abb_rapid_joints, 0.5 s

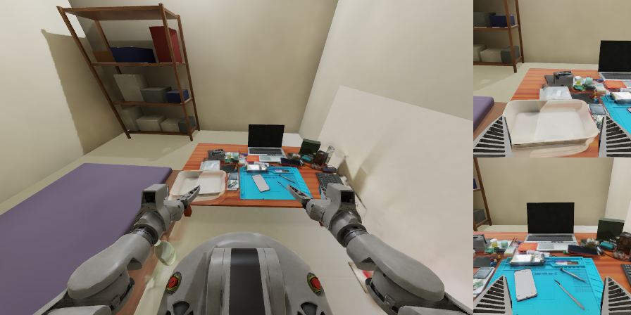R joints -106 2 5 -167 3 -42 3, 406 -251 268, 93 -1 -36, -2 -100 -2, 119. L joints 106 -1 -6 -166 -4 42 -3, 404 248 262, 93 0 -37, 0 -100 1, 119. Base. Camera 39 25 689, 81 0 -59, 0 -100 0
T_ROB_R: MoveAbsJ [-105.8,2.4,5.0,-167.0,3.0,-42.3,2.7], vmax, fine, tool0;
T_ROB_R: g_MoveTo 118.7;
T_ROB_L: MoveAbsJ [106.0,-1.1,-5.9,-166.3,-3.8,41.9,-3.1], vmax, fine, tool0;
T_ROB_L: g_MoveTo 118.7;
Set_base [0.0,0.0,0.0];

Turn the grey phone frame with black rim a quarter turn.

Set_base [23.4,9.6,0.3];
